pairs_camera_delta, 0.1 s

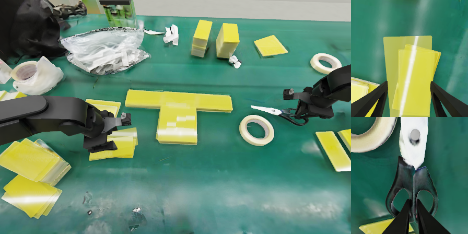R 440 -5 556, -1 50 87, 27 -83 49, 11. L -199 70 503, 21 44 87, 18 86 -48, 64. Base. Camera 525, 2 -49 -87

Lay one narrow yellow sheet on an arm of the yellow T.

R: position x=-6 y=+9 z=-13 rotation rx=+0.5 ry=+0.5 rz=+1.0 grip=-11 | L: position x=+34 y=-10 z=-2 rotation rx=-0.1 ry=+1.7 rz=+1.1 grip=-11
